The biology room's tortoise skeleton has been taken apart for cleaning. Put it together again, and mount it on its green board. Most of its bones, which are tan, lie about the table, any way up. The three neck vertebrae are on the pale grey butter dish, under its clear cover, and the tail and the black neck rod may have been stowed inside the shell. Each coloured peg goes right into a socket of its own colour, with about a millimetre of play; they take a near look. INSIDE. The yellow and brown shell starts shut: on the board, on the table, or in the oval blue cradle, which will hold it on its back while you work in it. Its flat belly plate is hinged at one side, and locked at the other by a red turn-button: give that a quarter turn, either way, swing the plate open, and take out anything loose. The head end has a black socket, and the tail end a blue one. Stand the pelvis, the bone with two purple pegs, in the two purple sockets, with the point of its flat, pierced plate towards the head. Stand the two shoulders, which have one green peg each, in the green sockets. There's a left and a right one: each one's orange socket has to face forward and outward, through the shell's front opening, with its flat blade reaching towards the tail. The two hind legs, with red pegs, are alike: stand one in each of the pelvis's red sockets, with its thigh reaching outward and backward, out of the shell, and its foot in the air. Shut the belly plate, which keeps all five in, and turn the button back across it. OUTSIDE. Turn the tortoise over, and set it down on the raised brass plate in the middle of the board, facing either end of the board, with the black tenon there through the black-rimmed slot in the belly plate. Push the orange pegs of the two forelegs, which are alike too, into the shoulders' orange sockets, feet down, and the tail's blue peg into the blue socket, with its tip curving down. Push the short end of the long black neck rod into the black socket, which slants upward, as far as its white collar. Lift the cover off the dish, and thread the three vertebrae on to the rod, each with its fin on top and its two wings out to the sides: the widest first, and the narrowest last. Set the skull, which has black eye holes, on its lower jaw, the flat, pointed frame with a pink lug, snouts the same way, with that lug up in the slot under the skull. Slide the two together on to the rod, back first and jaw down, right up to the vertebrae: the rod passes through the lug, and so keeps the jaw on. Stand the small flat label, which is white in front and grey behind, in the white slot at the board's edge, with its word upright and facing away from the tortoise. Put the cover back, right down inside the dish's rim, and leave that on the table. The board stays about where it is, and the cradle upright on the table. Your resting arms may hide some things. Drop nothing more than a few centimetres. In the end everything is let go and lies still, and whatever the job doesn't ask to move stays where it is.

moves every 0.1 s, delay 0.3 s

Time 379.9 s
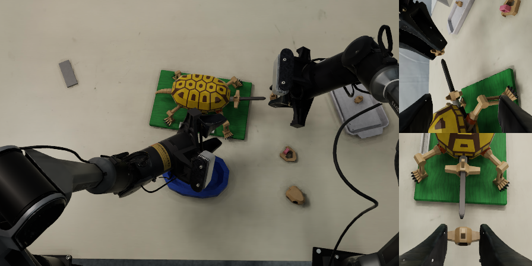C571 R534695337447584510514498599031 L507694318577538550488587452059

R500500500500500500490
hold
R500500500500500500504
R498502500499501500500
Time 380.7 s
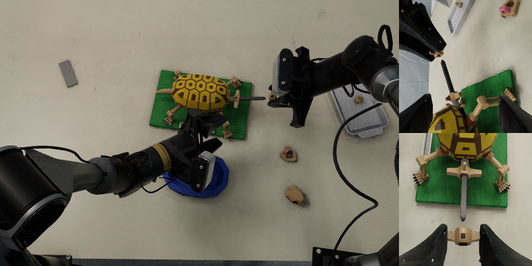C571 R534695337446584509513498599031 L508694318578538550488587452059

R498502500
R498503501499501500490
R498504500
R498504501499501500504
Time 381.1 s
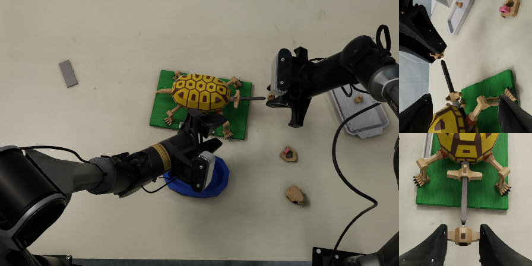C571 R533695337446584509513498599031 L508694318578538550488587452059

R497504501
R496504502
R495504502499501499490
R497504503
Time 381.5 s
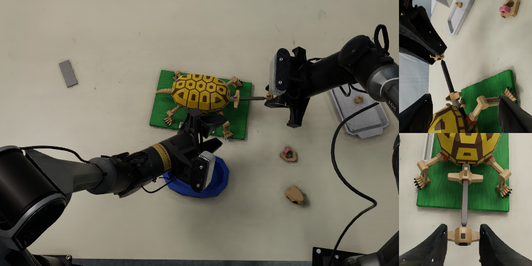C571 R532695337446583508513499599031 L508694318578538550488587452059

R498503503500502499504
R501503503
R501503503
R502503503500502499490
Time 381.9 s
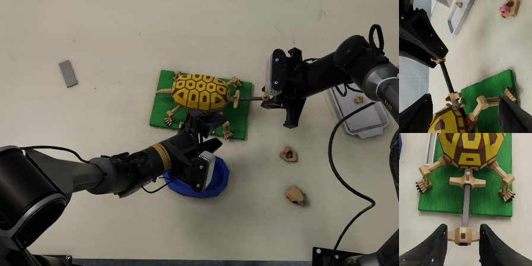C571 R530696337445583507512500599031 L508694318578538550488587452059

R501503502
R501502502500501499504
R501502501
hold
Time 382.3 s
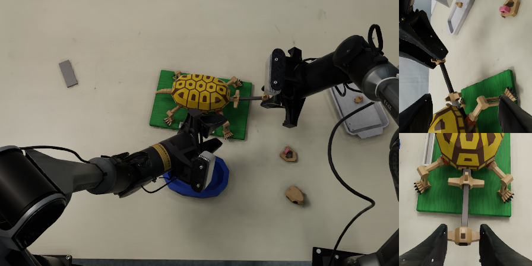C571 R530696337446584508513499599031 L508694318578538550488587452059

R501501500500500499490
hold
R501500500500500500504
hold
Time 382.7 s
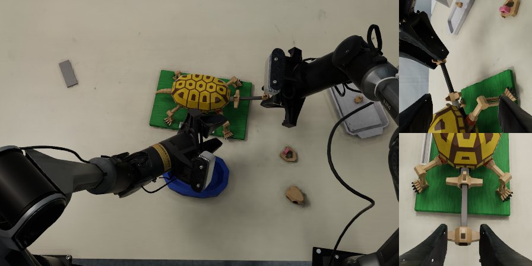C571 R530696337446584508514499599031 L508694318578538550488587452059

hold
R497500500500500499490
R495500500
R492501501500500498504
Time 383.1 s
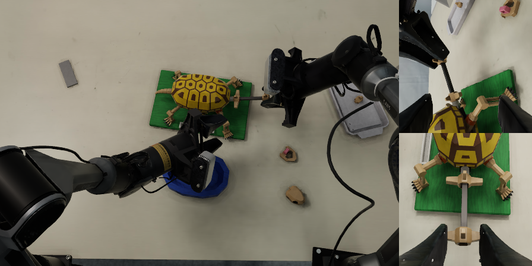C571 R531696337447584508514499599031 L508694318578538550488587452059

R491501502
R487503503
R485504504500500499490
R483505504
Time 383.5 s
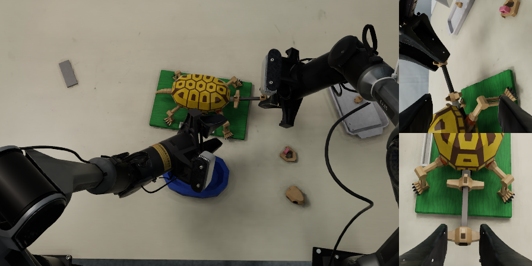C571 R529697337448585508514499599031 L508694318578538550488587452059

R483506504500501499504
R484506504
R486505504500501500490
R489503504
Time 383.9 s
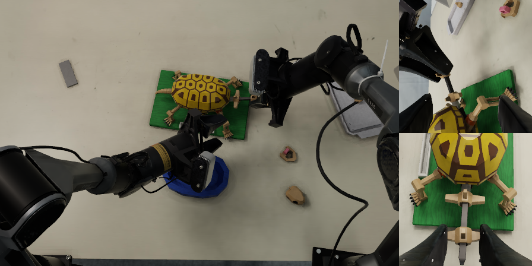C571 R525698338448585508513499599031 L508694318578538550488587452059

R491502503500501500504
R495501503
R497500502
R499499502501500501490
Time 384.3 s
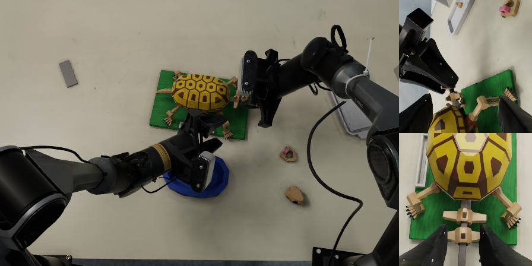C571 R520700339449586507513500599031 L508694318578538550488587452059

R500499502
R500499502501500501504
R499499501
R499499501500500500490
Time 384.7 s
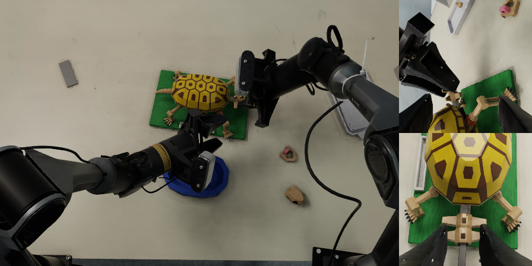C571 R519701339449586507514500599031 L508694318578538550488587452059

hold
R499500500500500500504
hold
hold
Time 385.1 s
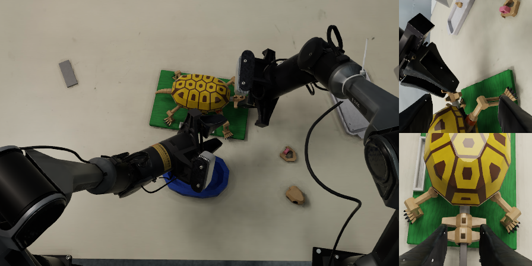C571 R519700339449586508514499599031 L508694318578538550488587452059

R500500500500500500514
R500500500500500500511
R500500500500501500507
hold
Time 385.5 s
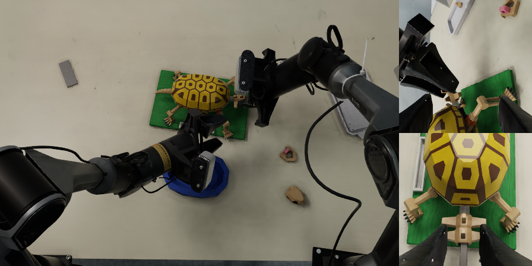C571 R519700339449586508514499599033 L508694318578538550488587452059

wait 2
R506492499
R511484498
R514478496
R516474495
R512481497
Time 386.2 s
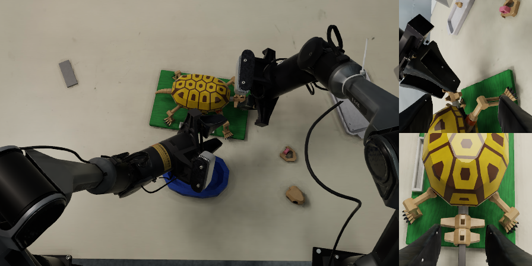C571 R519700339449586508514499599042 L508694318578538550488587452059

R507488498
R504494498
R504495499
R504495499
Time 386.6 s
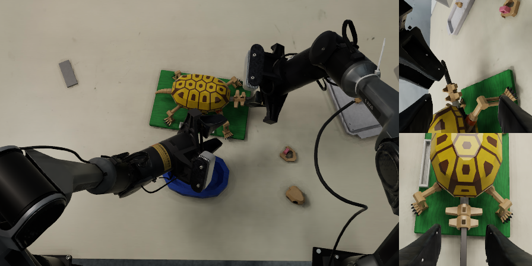C571 R522694339449585508515499599042 L508694318578538550488587452059

R504495499
R503496499
R501497500
hold
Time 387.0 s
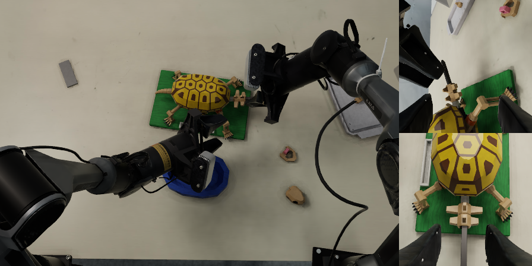C571 R522694338449586508514499599042 L508694318578538550488587452059

hold
hold
hold
R505496502500501500500 L495499505498497500500
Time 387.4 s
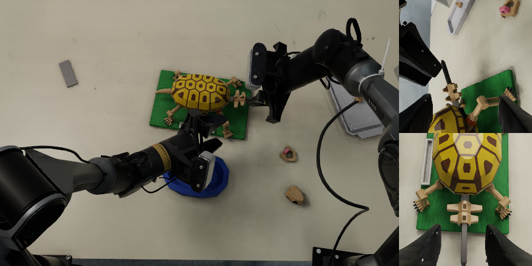C571 R523693338449586508514499599042 L508694318578538550488587452059

R511492504500503499500 L490499510496494500500
R528487510499509498500 L474496523489485499500
R542484514498515497500 L460491535484476498500
R558492516498520497500 L444487543478467496500
R566502516498523496500 L434486543475462494500
R570513512497524496500 L428486536473460491500
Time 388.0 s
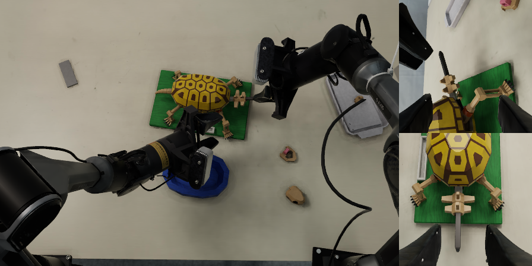C571 R528690340451586511520499598042 L504694321574542553491584446059

R571522508497525496500 L425486529473459489500
R571526503497525496500 L422484518477462494500
R571528499497525496500 L420483511481467499500
R570528494497525496500 L420483499485470505500
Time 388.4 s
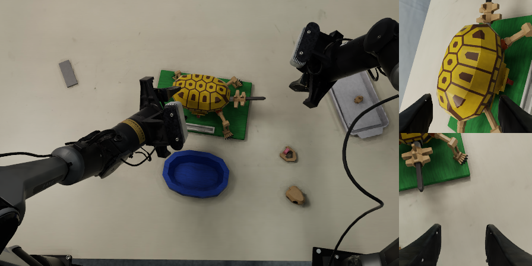C571 R549689345458588520543501590042 L484690334552555566522566428059

R547522494498517497500 L444488497489482504500
R547523491497517497500 L444487492489483504500
R545522488497516497500 L443485485486477497500
R548524485496517497500 L437482476483468490500
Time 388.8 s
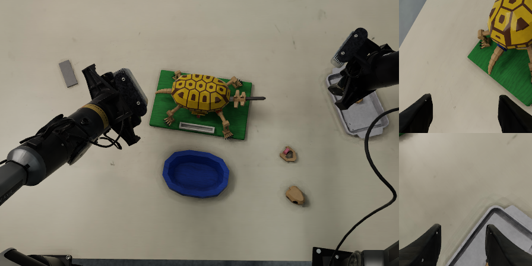C571 R569695345467590527564501577042 L462686337530567568548552429059

R538521487497514498500 L442482468482462485500
R526518490497510499500 L446483463483459483500
R513514493498505500500 L454483456484457481500
R505511495498503500500 L459484452484457481500
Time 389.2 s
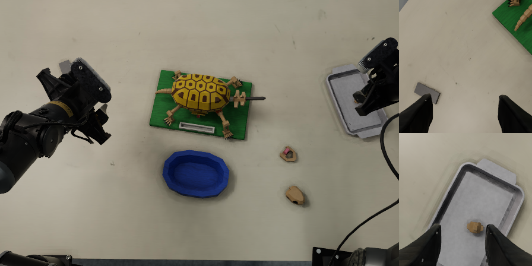C571 R586700342476592532578499562042 L441680331511578562569539439059

R501510497 L469485453486461482500
R500509497 L476487455488465484500
R500509497 L485490466491474488500
R500509498 L491492475494482491500
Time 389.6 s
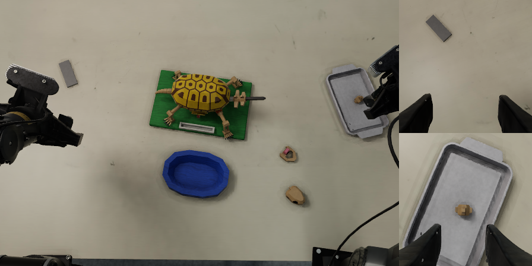C571 R591702340478592532582499557042 L426675318500587550595515473059

R500507498 L496495486497490495500
R500505499 L498496493499495497500
R499502499 L499497497500497498500
L499497499
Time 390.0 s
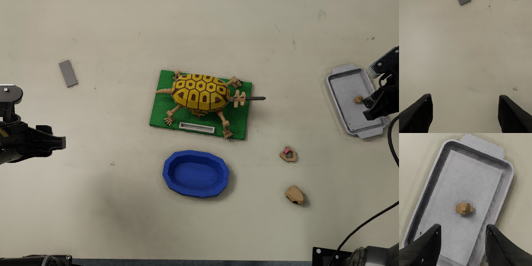C571 R591703340479592531582500557042 L421672308498591541600502500059

L500497499
L500497499
L500498499
hold
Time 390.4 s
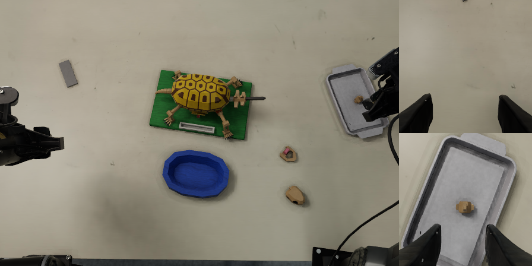C571 R591704340479593531582500557042 L421672307499592540600501502059

hold
hold
hold
R499507503
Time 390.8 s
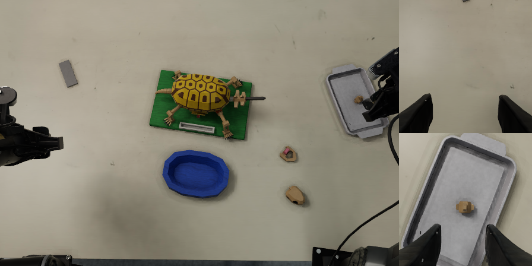C571 R591704340479593531582500557042 L421671307499592540600500503059

R497514506
R495523509
R493529511
R494527510
R495523509
R497513506
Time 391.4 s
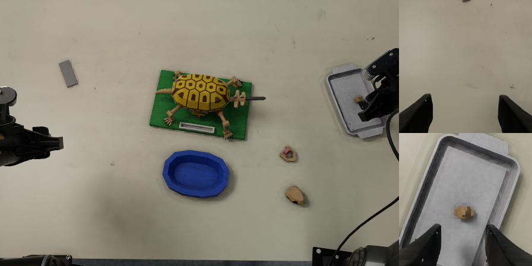C571 R590707341479593531583500556042 L421671307499592540600500503059

R499506503
R500501502
hold
R500500501500499500472
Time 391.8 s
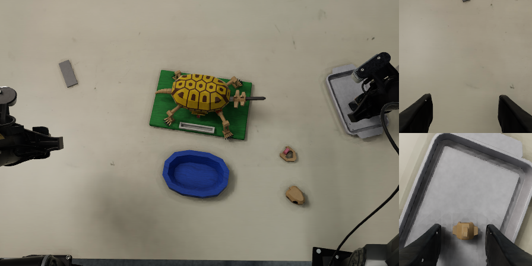C571 R588716344479593531583501556042 L421671307499592540600500503059

R500500501500499500472
R500500501501499500484
R500499501501499500493
R500500501501499500493
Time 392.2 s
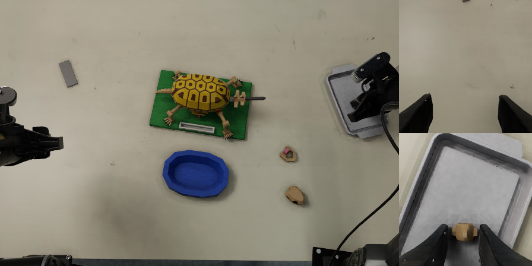C571 R588716344479593531583501556026 L421671307499592540600500503059

R501500500500500500493
hold
hold
hold
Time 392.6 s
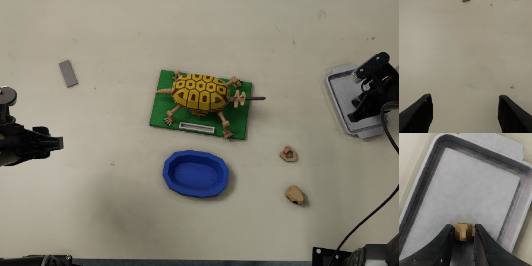C571 R588716344478593531582500557021 L421671307499592540600500503059

hold
R500491500 L501502507501504502500
R500483500 L502503513503507504500
R485475502499493499490 L508508529507517509500
R471469504499486498490 L513512543511526514500
R447471502496476496490 L523516552515535518500
R431475499494470494504 L530520554516539520500
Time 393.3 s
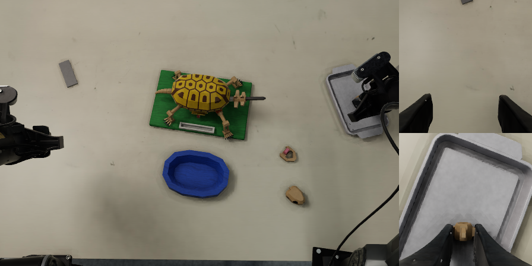C571 R588714344479593531582500557021 L421671308499591542600501501059

R423477493493466491500 L540520551517542520500
R423476488494464489490 L547519547518542520500
R427474483495465487490 L558520540519539514500
R432473480496466485490 L566521534520535508500
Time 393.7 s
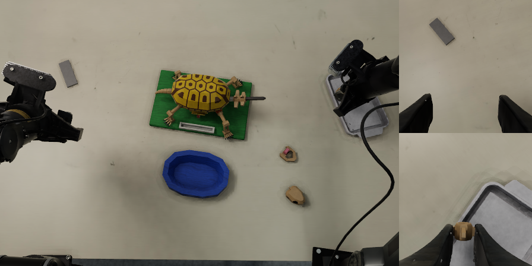C571 R572707345476595521565500576021 L429676324502583555593519468059

R444475481498473485490 L573521524519528502500
R468483488499484490504 L550514514513518498500
R475485490500488491490 L551513509512517494500
R481489494501492494493 L560514501514526498500
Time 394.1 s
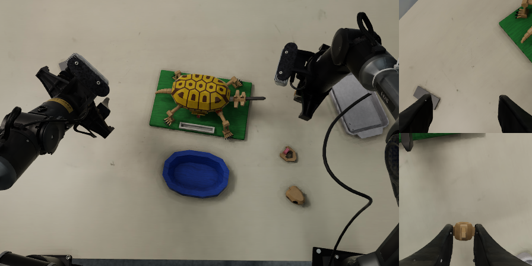C571 R548701340484599506530499596021 L447682337517572567568540439059

R480492496501494495493 L576518493518535502500
R487495498501497497493 L581517481522540505500
R494496499 L578515474524540505500
R499498499 L574513464525539504500
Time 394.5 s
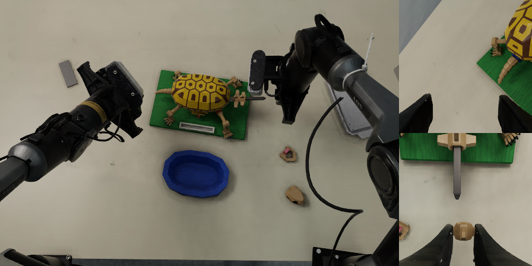C571 R539697337492600504515497599021 L465686340534561572555549432059

L571512456525538502500
R500498499 L559509454522534500500
R499498499 L549507455518529499500
L533505464513521499500
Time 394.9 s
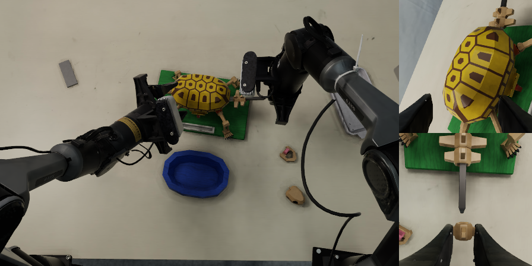C571 R536697337494600505514496599021 L489691333561546565522569431059

L523504471509515499500
L512504482505508499500
L506504488502505499500
L503504491500503500500
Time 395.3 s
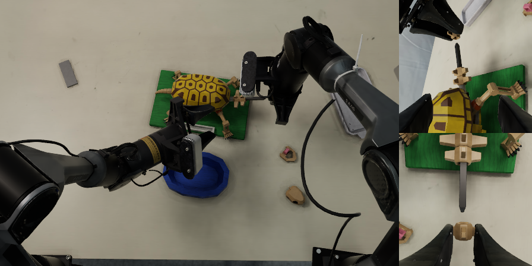C571 R536696337494600505514496599021 L503692323578535553504580440059

L502505492
L502505493
L501505493
L501504494
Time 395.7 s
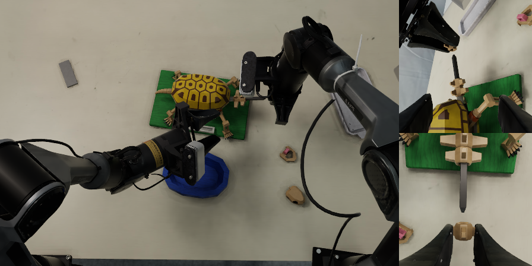C571 R536696337494600505514496599021 L505692320581532550502583444059

L501502495
L501501497
hold
hold
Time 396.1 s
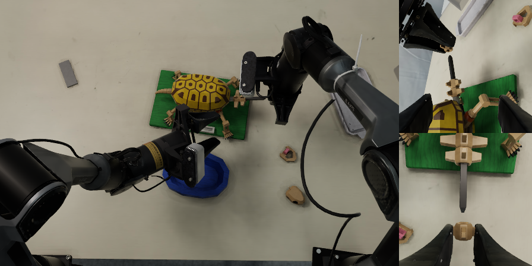C571 R536696337494600505514496599021 L506693319581532549501582443059

hold
hold
R497501500499499499490
R494501500499498498490
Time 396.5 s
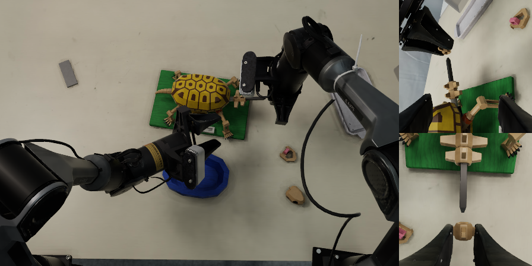C571 R536696337494600505514496599021 L506693318581532548501582443059

R495502500
R498503499498500499504
R499504499
R500504499499500499490
R499504500
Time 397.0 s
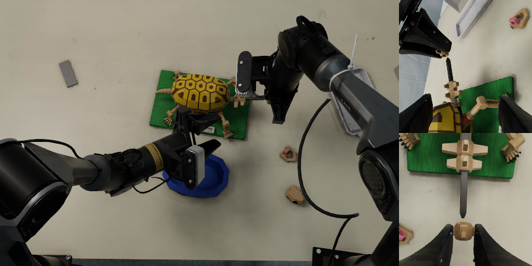C571 R534696337495600505512496599021 L506693318581532548501582443059

R498504500
R497504500499500500504
R496503501
R495503501500500499490
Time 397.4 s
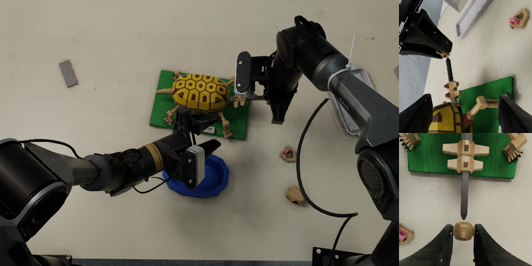C571 R534696337496600504512497599021 L506693318581532548501582443059

R494502501
R496502500500500499504
R498502500
R499502500499500500490
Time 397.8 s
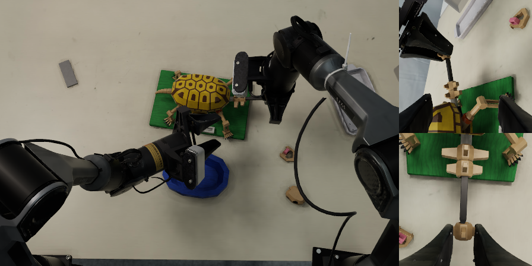C571 R533697337497600504512497599021 L506693318581532548501582443059

hold
hold
R500501500500500500504
hold
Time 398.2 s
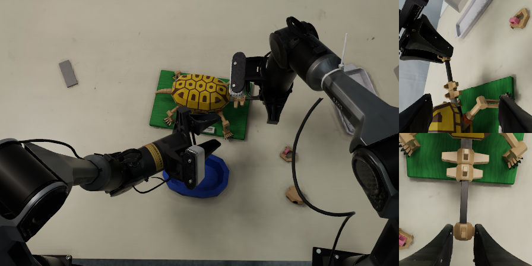C571 R533697337497600504512497599021 L506693318581532548501582443059

R500500500500500500490
R498500500
R496501500500501499504
R493501501
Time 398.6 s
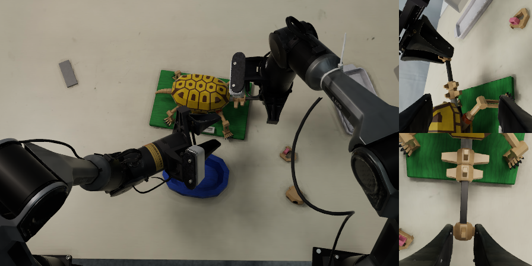C571 R533697337497600503512497599021 L506693318581532548501582443059

R491502501500501498490
R488503501
R486504502500500498504
R486505502
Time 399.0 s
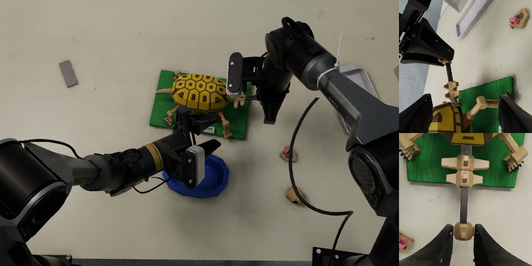C571 R531697337498600503512497599021 L506693318581532548501582443059

R486505502500500500490
R489504502
R491503502
R495501501500501500504
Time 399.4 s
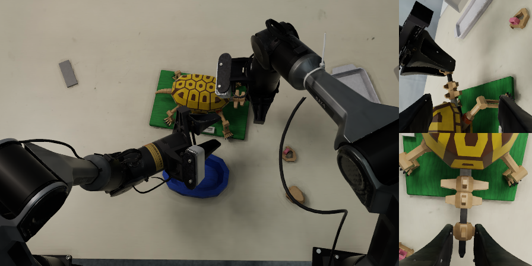C571 R526699338499600503512497599021 L506693318581532548501582443059

R497500501
R499499500500501500490
hold
hold
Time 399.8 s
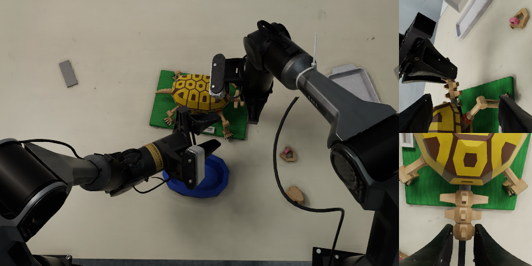C571 R524700338499600503512497599021 L506693318581532548501582443059

R499500500500500500514
R499500500500500500512
R499500500500500500508
hold
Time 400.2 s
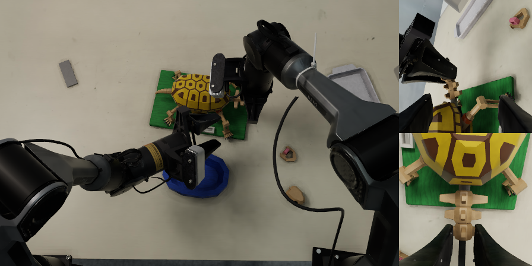C571 R524700338499600503513497599023 L506693318581532548501582443059

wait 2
R501493500
R502486500
R502482499
R502480499
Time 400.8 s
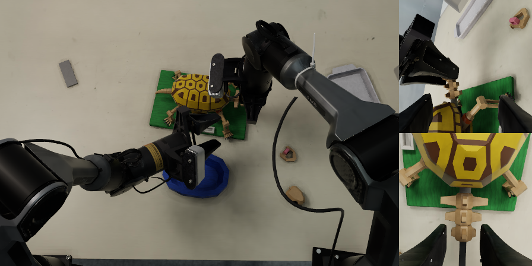C571 R523700338499600503513497599032 L506693318581532548501582443059

R501484499
R501488500
R501492500
R501494500
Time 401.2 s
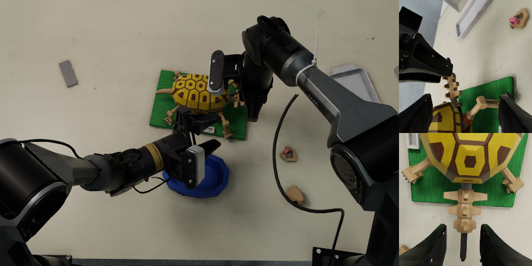C571 R524696338500600502513498599032 L506693318581532548501582443059

R501494501
R501494501
R501495501
R501497500
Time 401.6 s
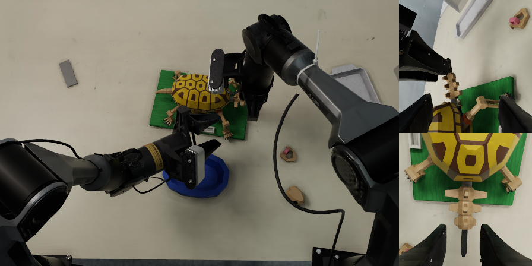C571 R524695338500600502513498599032 L506693318581532548501582443059

hold
hold
hold
hold
